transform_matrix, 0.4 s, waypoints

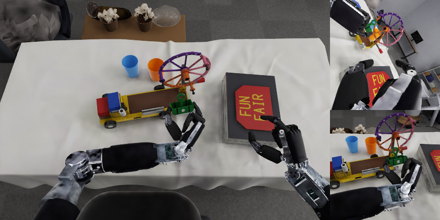R 321 -281 201, 77 61 -21, 51 -38 77, 47, tips 28 6 146, 17 75 142, 2 26 75, -14 30 76, -32 34 79. L 412 -81 137, 98 19 -1, 19 -98 0, 69, tips -16 2 143, -7 93 137, 6 33 70, 22 35 69, 39 39 69. Camera 112 -23 772, 42 0 -91, -1 -100 0
right matrix: -0.385 0.514 0.767 0.321 0.699 -0.380 0.606 -0.281 0.603 0.769 -0.213 0.201; gripper: 0.047; thumb: 0.028 0.006 0.146; index: 0.017 0.075 0.142; middle: 0.002 0.026 0.075; ring: -0.014 0.030 0.076; little: -0.032 0.034 0.079
left matrix: 0.005 0.188 0.982 0.412 0.005 -0.982 0.188 -0.081 1.000 0.004 -0.006 0.137; gripper: 0.069; thumb: -0.016 0.002 0.143; index: -0.007 0.093 0.137; middle: 0.006 0.033 0.070; ring: 0.022 0.035 0.069; little: 0.039 0.039 0.069

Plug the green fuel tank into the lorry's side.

right matrix: -0.385 0.514 0.767 0.321 0.699 -0.381 0.605 -0.281 0.603 0.769 -0.212 0.201; gripper: 0.050; index: 0.017 0.074 0.142
left matrix: 0.446 0.173 0.878 0.367 0.097 -0.985 0.145 -0.003 0.890 0.021 -0.456 0.075; gripper: 0.023
